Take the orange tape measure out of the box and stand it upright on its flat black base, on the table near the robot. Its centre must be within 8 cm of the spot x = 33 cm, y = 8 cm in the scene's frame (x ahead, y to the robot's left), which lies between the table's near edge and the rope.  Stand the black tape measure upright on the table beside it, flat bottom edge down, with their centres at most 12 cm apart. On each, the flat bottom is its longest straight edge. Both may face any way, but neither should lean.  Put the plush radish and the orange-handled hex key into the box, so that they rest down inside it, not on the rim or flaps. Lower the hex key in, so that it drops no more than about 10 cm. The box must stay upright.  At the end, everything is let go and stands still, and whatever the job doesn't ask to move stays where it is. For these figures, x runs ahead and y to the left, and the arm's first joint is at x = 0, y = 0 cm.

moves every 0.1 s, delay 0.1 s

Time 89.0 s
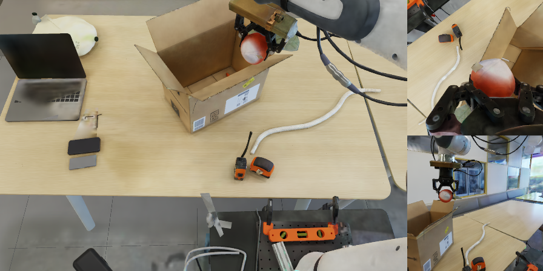C562 R528640389488599497421492561069e577565278

R435502560507525498490
R437512560507525498490
R439522560507526498490
R453541553505523497490
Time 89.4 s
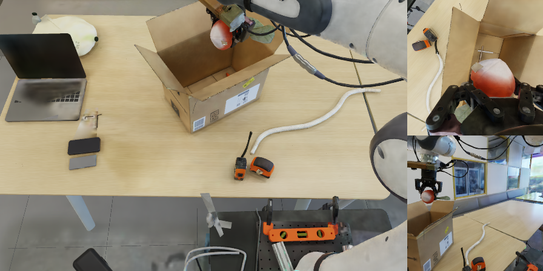C562 R509642403489599507436488576069e572571290

R466555547503520497490
R481556539501516497490
R490550532501513497490
R496530525502510497490
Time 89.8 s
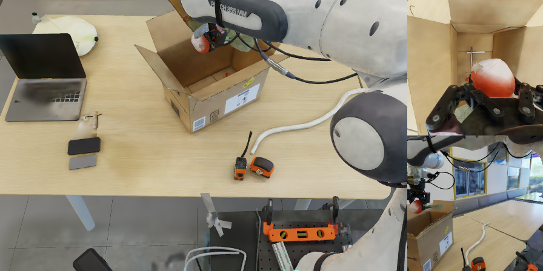C562 R501659411491599509447488584069e567578301

R498513518502508497490
R499501513502506498490
R499496511502505498490
R500497510502504497490
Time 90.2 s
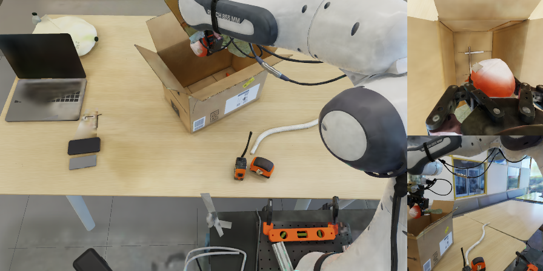C562 R500663414491599509449488585069e566581304

R500499509502504497490
R500501507501504497490
R500503504500502498490
R501503502
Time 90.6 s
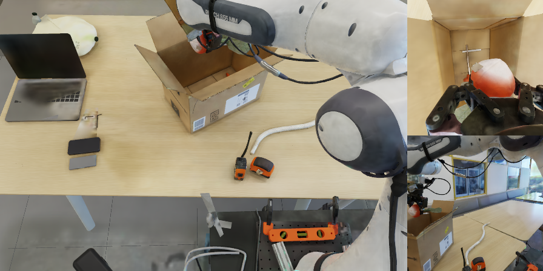C562 R500662416493599511452486587069e565582304

R502501501
R502500500
R501499499
R501499498
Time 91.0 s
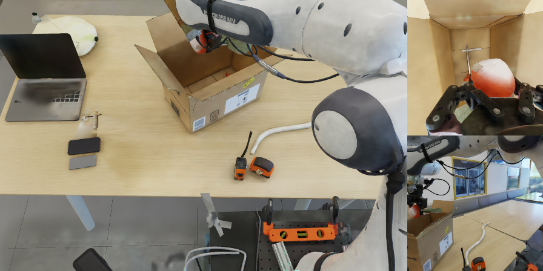C562 R500663416494599511452487587069e564583305

R500499498
R500499498
R500499498
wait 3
R501511498499500500490
R501523498498500499490
R500544499496500498490
R500561500495500498490
